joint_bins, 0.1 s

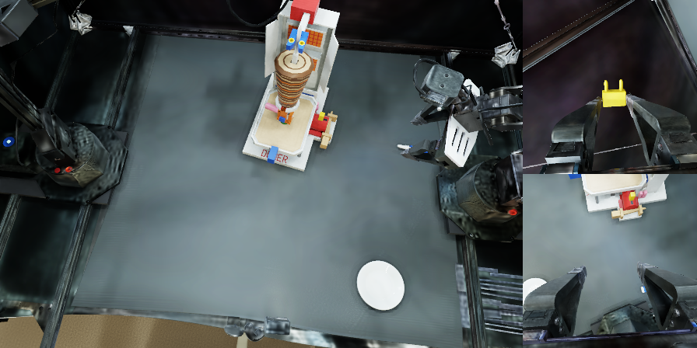R joints 1 -46 45 -13 60 25, 33 -234 212, 19 50 -85, 94 -34 1, 66. L joints 27 2 -10 42 68 59, 334 118 359, 77 -15 -62, -45 56 -70, 29. Camera -305 21 802, 38 2 -93, 9 -100 1

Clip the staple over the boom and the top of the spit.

128 128 128 128 128 128 255 121 131 127 133 133 135 0
